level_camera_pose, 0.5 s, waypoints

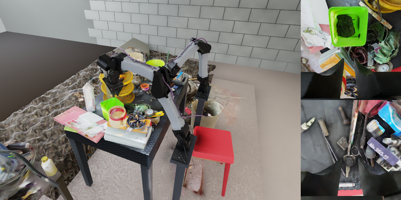R 94 789 1148, -38 91 18, 42 -1 91, 37. L -216 590 880, -29 89 34, 76 -1 65, 22. Camera 807, -1 58 81, 100 1 0
R524697537462591518542499591037 L446648470471589534576499565022

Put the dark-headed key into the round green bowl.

R523698537462590519542499591000
